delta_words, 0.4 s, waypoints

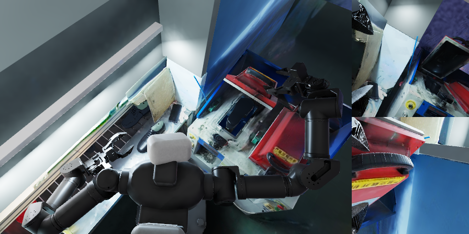R 467 805 638, -41 58 70, 68 -31 66, 92. L -256 1066 418, 75 9 66, 27 86 -42, 92. Camera 1351, 0 89 46, 100 0 0

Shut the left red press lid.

R left 15 down 24 near 1 tipaway 0 open 1 L right 0 tipaway 0
